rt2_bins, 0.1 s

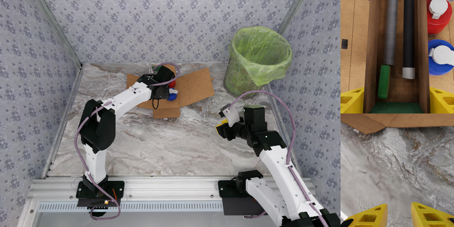R 237 -220 149, 57 40 -72, 57 -82 -1, 23. L 438 65 115, 57 5 -82, 6 -100 -2, 56. Camera -112 -1 853, 50 0 -87, 0 -100 -1

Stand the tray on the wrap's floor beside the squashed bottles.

0 128 128 128 128 128 128 191 128 128 128 128 128 128 122
